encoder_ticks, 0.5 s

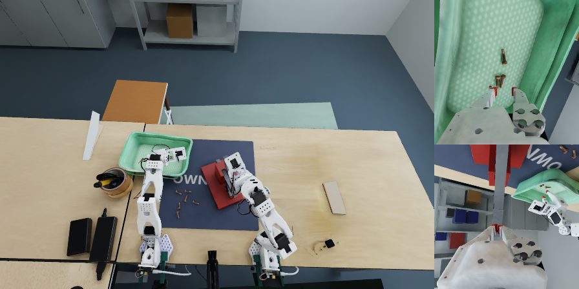R joints -38 -33 3 59 91, 202 -49 200, 73 44 -53, -53 85 -2, 0. L joints -3 30 -31 61 15, 329 200 63, 50 2 -87, 84 21 49, 20. Camera -103 -3 871, 52 -1 -85, 2 -100 2
1621,1671,2082,2716,3078,0,2018,2389,1694,2736,2224,20

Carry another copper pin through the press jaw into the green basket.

1621,1671,2082,2716,3078,0,2018,2343,1660,2805,2223,20
